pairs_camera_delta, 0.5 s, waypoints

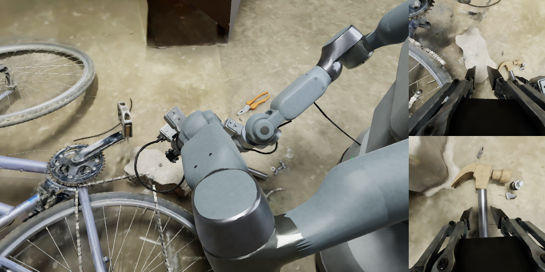R 58 89 1190, -38 38 84, 39 -76 52, 43. L -101 62 974, -32 25 91, 69 -60 41, 25. Camera 1052, 0 -56 -83

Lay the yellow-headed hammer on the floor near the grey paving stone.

R: position x=+23 y=-25 z=-43 rotation rx=+0.8 ry=-5.7 rz=-3.9 grip=+1 | L: position x=+0 y=+0 z=+0 rotation rx=+0.0 ry=+0.0 rz=+0.0 grip=+1
